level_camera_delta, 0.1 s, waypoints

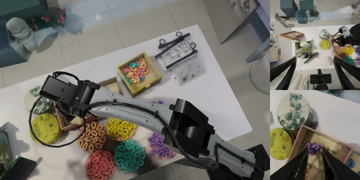R -217 711 166, -40 90 14, 66 18 73, 37. L -377 440 -1, -16 88 45, 95 1 32, 98. Camera 759, 0 96 29, 100 0 0

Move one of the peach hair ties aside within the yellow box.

R530452501500500499499 L500500500500500500501
